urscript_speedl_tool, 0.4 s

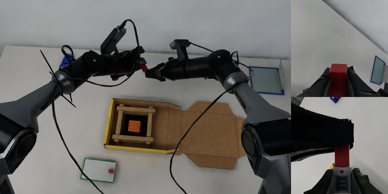R 19 656 422, -81 54 23, 57 63 53, 18. L -15 656 458, 60 63 48, 62 -75 21, 14. Camera 821, 0 89 46, 100 0 0

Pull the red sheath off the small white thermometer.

speedl(in_tool([0.001, 0.000, 0.000, 0.00, 0.00, 0.00]), a=5) # right
rq_move(243) # right
speedl(in_tool([0.037, 0.003, -0.001, -0.01, 0.04, 0.01]), a=5) # left
rq_move(255) # left
